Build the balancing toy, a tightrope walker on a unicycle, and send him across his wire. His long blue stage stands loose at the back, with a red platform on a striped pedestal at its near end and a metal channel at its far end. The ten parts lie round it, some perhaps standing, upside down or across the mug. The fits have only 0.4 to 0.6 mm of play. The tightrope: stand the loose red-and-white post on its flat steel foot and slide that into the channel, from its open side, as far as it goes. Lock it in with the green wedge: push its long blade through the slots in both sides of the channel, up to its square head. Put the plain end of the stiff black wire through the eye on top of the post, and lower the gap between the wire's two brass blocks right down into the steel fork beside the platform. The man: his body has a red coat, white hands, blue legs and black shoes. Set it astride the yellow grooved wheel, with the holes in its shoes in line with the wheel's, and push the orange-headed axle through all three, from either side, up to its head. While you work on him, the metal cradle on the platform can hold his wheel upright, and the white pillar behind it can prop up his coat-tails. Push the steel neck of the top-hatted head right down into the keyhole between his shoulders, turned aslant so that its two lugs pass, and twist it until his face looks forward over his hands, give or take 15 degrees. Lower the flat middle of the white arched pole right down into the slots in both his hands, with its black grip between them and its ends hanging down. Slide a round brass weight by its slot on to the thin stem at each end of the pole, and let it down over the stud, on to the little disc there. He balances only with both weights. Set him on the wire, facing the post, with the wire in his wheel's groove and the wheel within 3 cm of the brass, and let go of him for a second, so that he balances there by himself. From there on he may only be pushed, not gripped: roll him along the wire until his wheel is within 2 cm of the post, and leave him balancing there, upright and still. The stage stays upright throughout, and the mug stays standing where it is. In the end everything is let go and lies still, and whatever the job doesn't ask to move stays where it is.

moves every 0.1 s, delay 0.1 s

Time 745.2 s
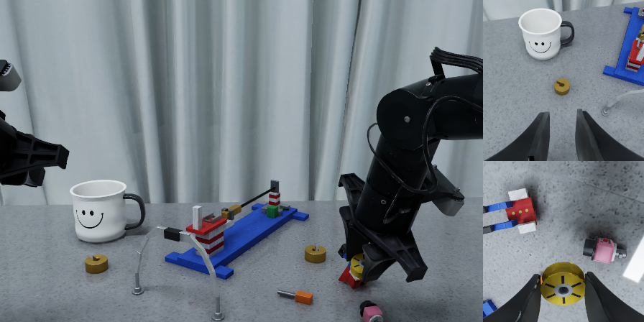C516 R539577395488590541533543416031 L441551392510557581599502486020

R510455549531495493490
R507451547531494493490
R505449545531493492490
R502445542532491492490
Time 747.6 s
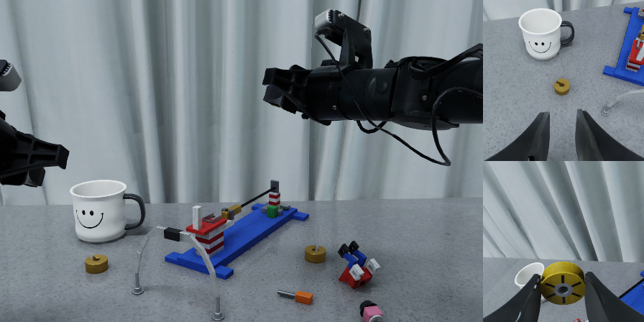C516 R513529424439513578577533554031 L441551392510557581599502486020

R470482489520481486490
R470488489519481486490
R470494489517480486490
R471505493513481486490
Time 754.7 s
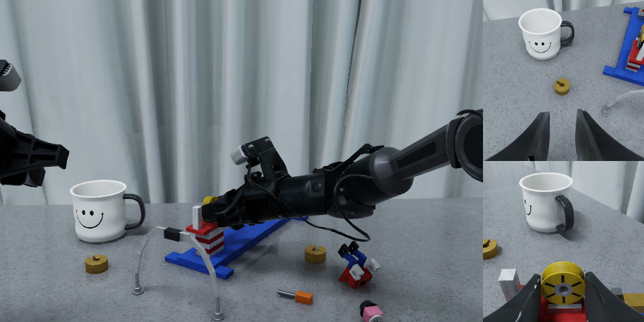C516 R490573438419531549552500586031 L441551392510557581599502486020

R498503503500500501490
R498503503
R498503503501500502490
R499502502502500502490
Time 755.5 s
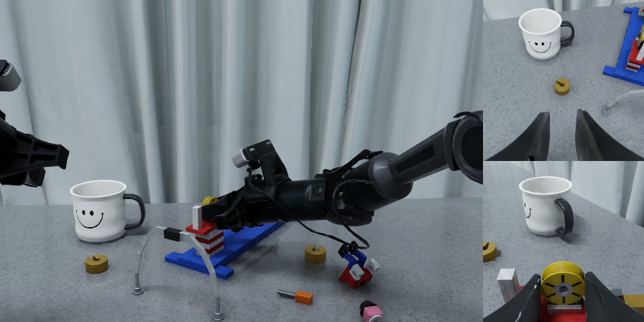C516 R490574438418528550552499585031 L441551392510557581599502486020

R499503501501499503490
R499503500502499503490
R499503500502499503490
R498504500501499503490
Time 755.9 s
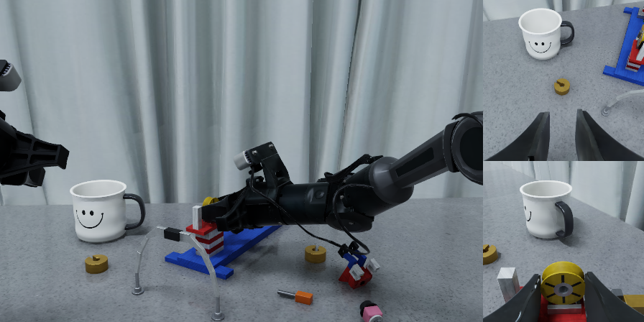C516 R490574438417525551552499585031 L441551392510557581599502486020

R498504500501499503490
R499504500501499503490
R499505499501499504490
R499505499501499503490
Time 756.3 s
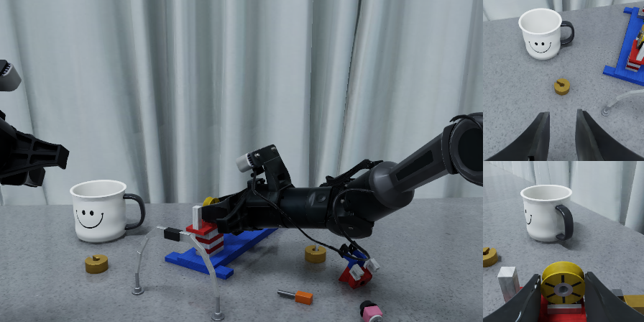C516 R490574438417522551552499586031 L441551392510557581599502486020

R500507500
R500507500501500502490
R500506499
R500504499
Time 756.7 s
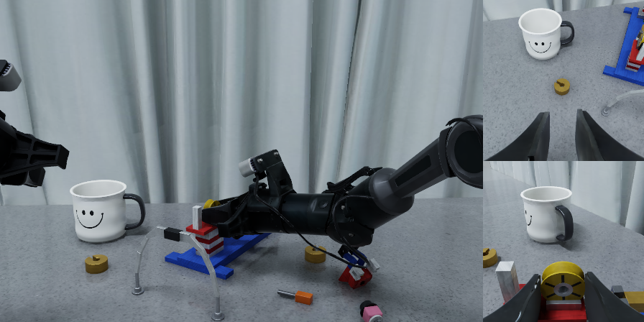C516 R490575438416519551552500586031 L441551392510557581599502486020

R500503499
R500504499
R499504499
R499503499
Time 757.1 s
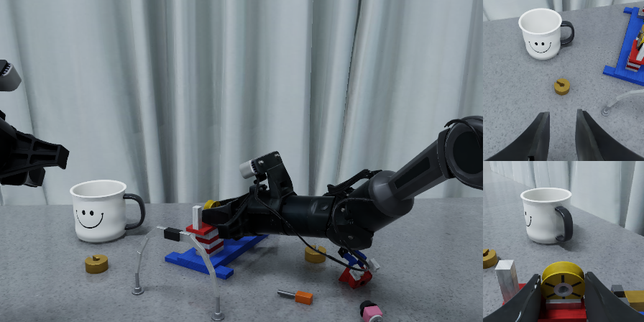C516 R490575438416518551552500585031 L441551392510557581599502486020

R500503499
R500503500
R500503500
R500503499
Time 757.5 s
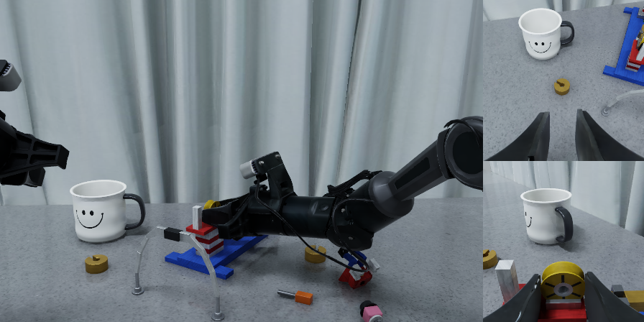C516 R490575438416517551552500585031 L441551392510557581599502486020

R500502500
R500502500
R500502500
R500502500
R500502500
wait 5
R500501500500500500514
R500500499500500500508
hold
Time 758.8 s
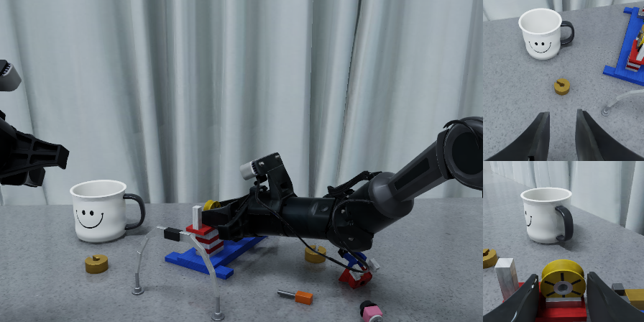C516 R490576438416518551552500585037 L441551392510557581599502486020

R500496499
R500496499
R500496500
R500496500
R500496500
R500496500
R500497500
R500497500
R500497500
R500497500
R500497500
R500498500
R500498500
R500498500
R500498500
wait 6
R510495492
R519492483500499499500
R529476485502503499500
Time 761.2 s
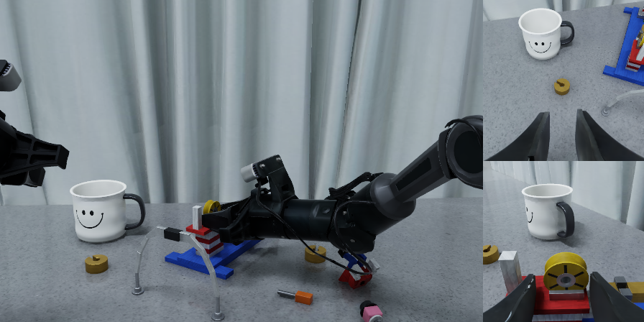C516 R492576435416520551552500586039 L441551392510557581599502486020

R536461493505507500500
R539455505508513500505
R540458513510518500505
R544468518509522498507
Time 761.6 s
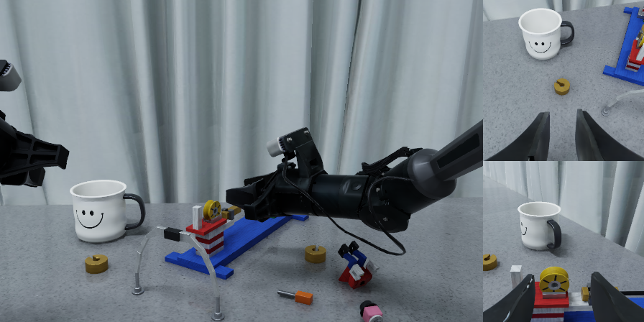C516 R502563433420515558558493581041 L441551392510557581599502486020

R548474520507524497505
R549482518504523496507
R548488514502522495505
R538494510500517496500
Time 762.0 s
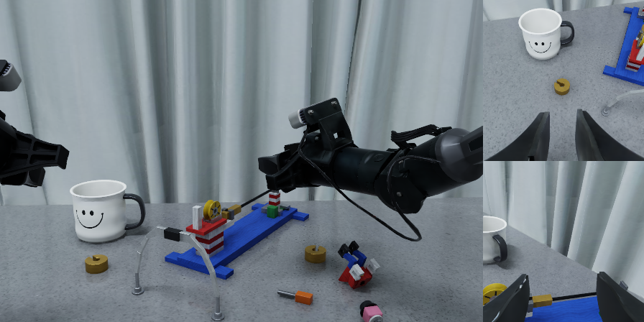C516 R516553438438512578576483563050 L441551392510557581599502486020

R538499505497516495506
R541502501495516494506
R536504500495513494500
R533510493492511493506
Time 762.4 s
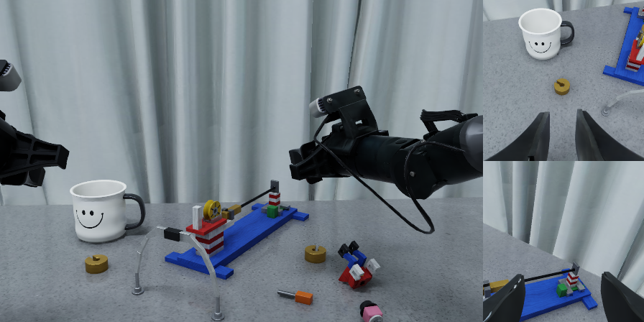C516 R529550438455518587585480548056 L441551392510557581599502486020

R531516486488509493506
R526517486488507493500
R524522484486505493500
R523526481484504493500
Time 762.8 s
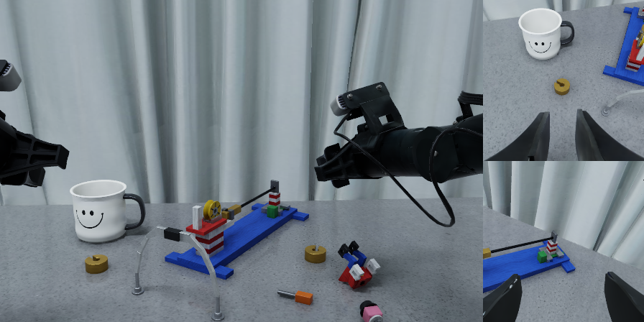C516 R538552432465531588588479542061 L441551392510557581599502486020

R520526482485503494500
R519530481484503493500
R519533480483503493500
R517532483484503494500
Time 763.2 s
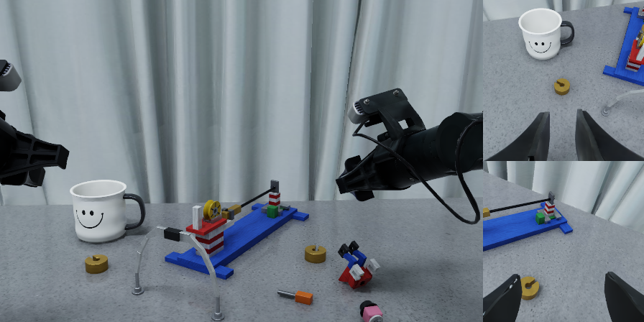C516 R545557423470547583588481543061 L441551392510557581599502486020

R512533480483500495500
R507535476481497496500
R504532479483497496500
R497531479484494499500
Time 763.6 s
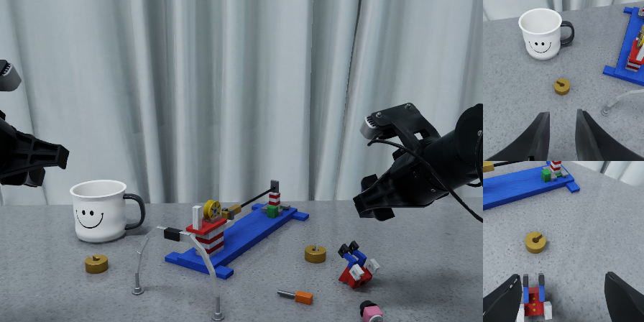C516 R548563414471561574588486546061 L441551392510557581599502486020

R493529481485492500500
R491527481486491501500
R494523489489494500500
R500525497490497499500
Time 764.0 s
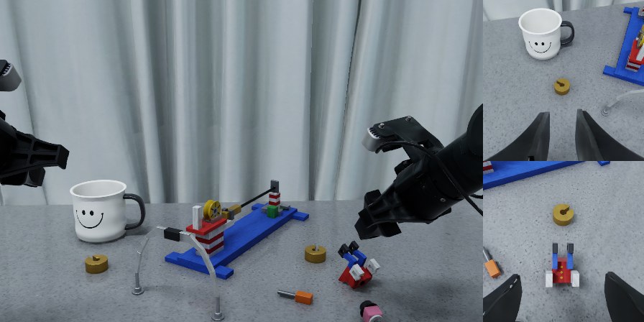C516 R546567407464569563583493555061 L441551392510557581599502486020

R504528503490499498500
R505531505489500498500
R504533505489501498500
R504532505489501499500
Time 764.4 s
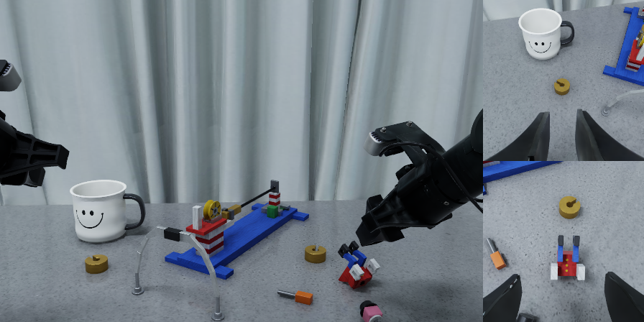C516 R546569406463571560582495557061 L441551392510557581599502486020

R504531504489501499500
R504531504489500499500
R504531503489500498500
R503529503490500498500
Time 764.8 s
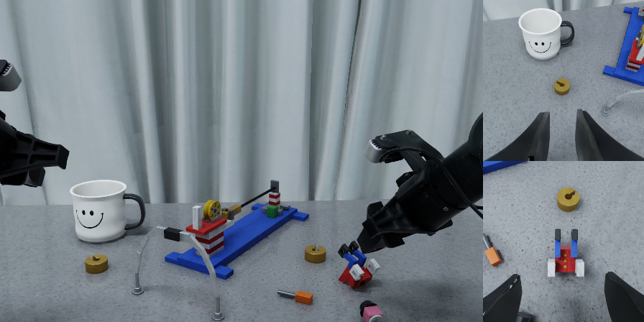C516 R547572407463573558583498556061 L441551392510557581599502486020

R502525502491500499500
R502523502491500499500
R502522501492500499500
R501522501492500498500
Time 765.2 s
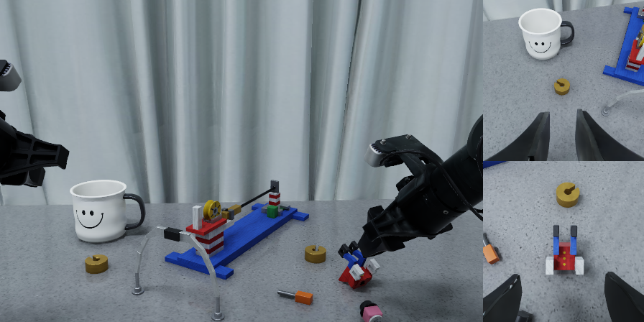C516 R548574407463574556583499556061 L441551392510557581599502486020

R501521501492500498500
R501517501494500499500
R501510501496500499500
R501504501
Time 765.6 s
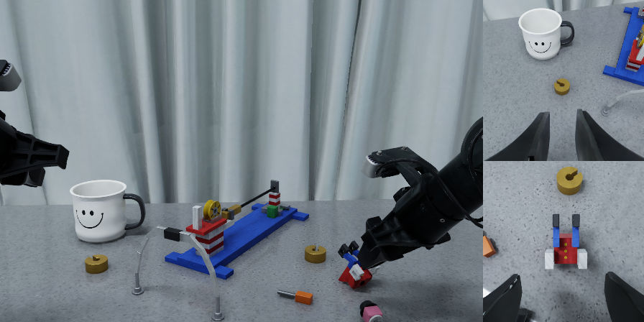C516 R548578407464577552583501556061 L441551392510557581599502486020

hold
hold
hold
hold
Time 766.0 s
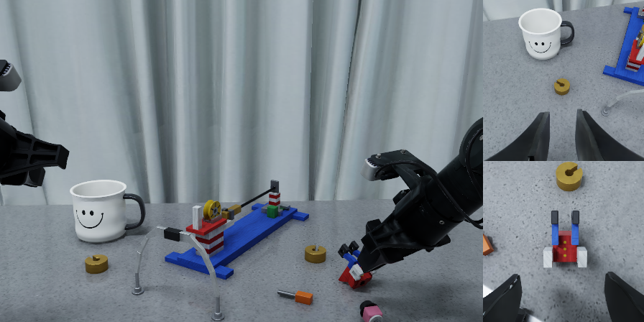C516 R548579407464578551583501556061 L441551392510557581599502486020

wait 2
R497506507501501500500
R495511513502501500500
R494512517503502501500
R493510514503501501500
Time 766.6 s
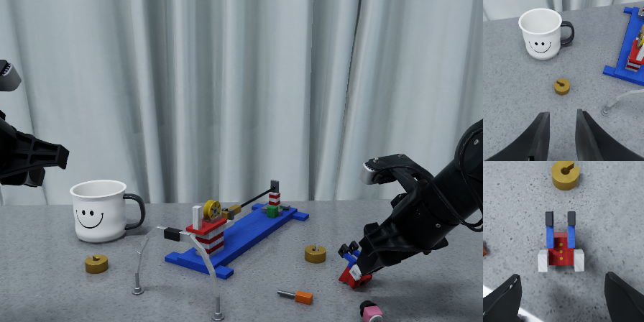C516 R548582409465579551584501555061 L441551392510557581599502486020

R493509510
R493508507
R495506505
R496506504
